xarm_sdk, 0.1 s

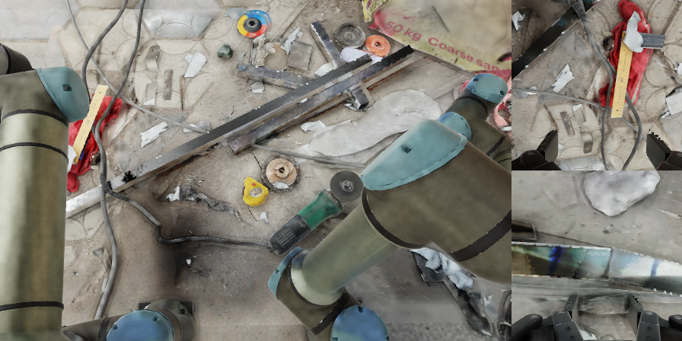R 414 -497 24, -26 6 -96, 14 99 3, 54. L 499 405 327, 34 -7 -94, 21 98 0, 88. Camera 82 -3 974, 33 -2 -94, -2 -100 1
right.set_servo_cartesian([413.6, -497.3, 24.3, 178.4, -15.2, 172.4])
right.set_gripper_position(520)
left.set_servo_cartesian([499.5, 404.5, 327.2, -179.9, 20.3, 168.1])
left.set_gripper_position(850)

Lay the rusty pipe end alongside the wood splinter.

right.set_servo_cartesian([419.0, -497.4, 49.8, 178.4, -15.2, 172.4])
right.set_gripper_position(132)
left.set_servo_cartesian([499.5, 404.6, 326.9, -179.9, 20.3, 168.1])
left.set_gripper_position(846)
